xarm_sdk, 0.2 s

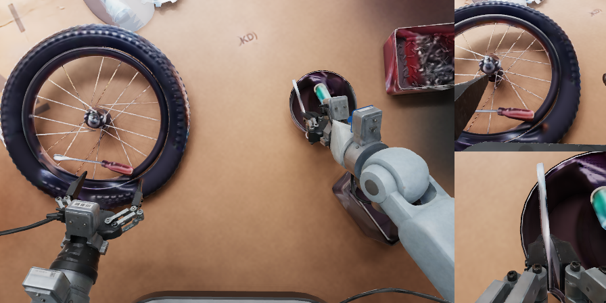R 453 -179 73, 52 29 -81, 26 -95 -17, 8. L 306 211 231, 81 -11 -58, -15 -99 -2, 101. Camera 294 3 847, 9 0 -100, 0 -100 0
right.set_servo_cartesian([452.5, -178.7, 73.1, -167.8, -34.4, 8.4])
right.set_gripper_position(64)
left.set_servo_cartesian([306.1, 211.3, 230.7, -177.9, -54.5, -10.6])
left.set_gripper_position(850)

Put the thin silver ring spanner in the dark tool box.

right.set_servo_cartesian([453.3, -179.2, 103.7, -167.7, -34.5, 8.0])
right.set_gripper_position(0)
